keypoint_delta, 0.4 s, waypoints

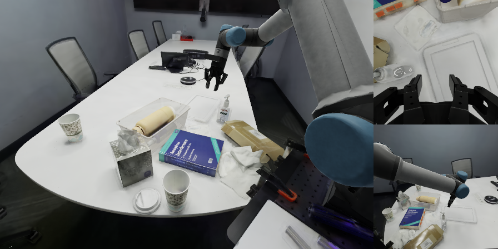R 154 366 921, -19 95 -23, -75 1 67, 44. Camera 548, 2 56 83, 100 -4 0

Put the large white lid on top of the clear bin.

R494509508498497490491496496
